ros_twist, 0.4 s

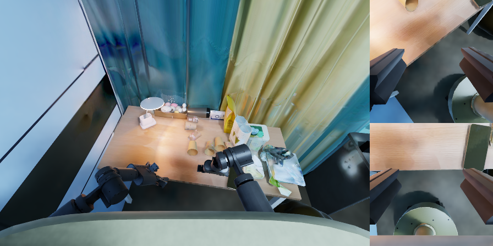R 522 -141 242, 34 -6 -94, -17 -99 0, 68. L 496 107 270, 40 -41 -82, -73 -68 -1, 62. Base. Camera 119 1 1066, 66 -1 -75, 0 -100 1

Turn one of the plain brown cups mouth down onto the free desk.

right_twist: {linear: {x: 0.000, y: 0.000, z: 0.000}, angular: {x: 0.00, y: 0.00, z: 0.00}}
right_gripper: {position: 0.068}
left_twist: {linear: {x: 0.000, y: 0.000, z: 0.000}, angular: {x: 0.00, y: 0.00, z: 0.00}}
left_gripper: {position: 0.062}
cmd_vel: {linear: {x: 0.050, y: 0.003}, angular: {z: 0.020}}
